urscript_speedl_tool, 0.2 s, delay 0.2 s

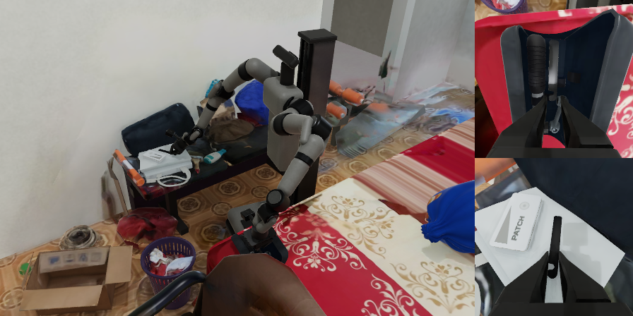R -370 1313 1980, -68 69 23, 31 0 95, 17. L 80 1128 1079, 2 97 23, 89 -12 45, 24. Camera 1386, 0 56 83, 100 0 0

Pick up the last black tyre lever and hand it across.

speedl(in_tool([0.064, -0.001, -0.057, 0.00, 0.02, 0.00]), a=5) # right
rq_move(255) # right
speedl(in_tool([0.030, 0.002, -0.188, 0.02, -0.01, 0.01]), a=5) # left
rq_move(189) # left
